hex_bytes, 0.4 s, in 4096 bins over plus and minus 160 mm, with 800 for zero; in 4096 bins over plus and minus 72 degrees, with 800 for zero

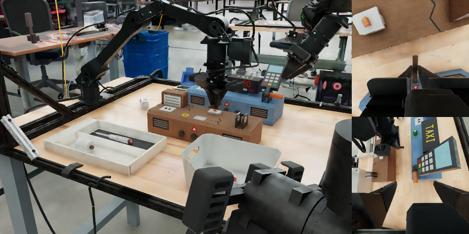R 340 265 963, -54 84 7, 52 27 81, 79. L 122 361 981, 0 100 0, -71 1 70, 10. Camera 426, 0 38 92, 100 1 0

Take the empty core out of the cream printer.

8008008008008008000097F8800907800800800FFF
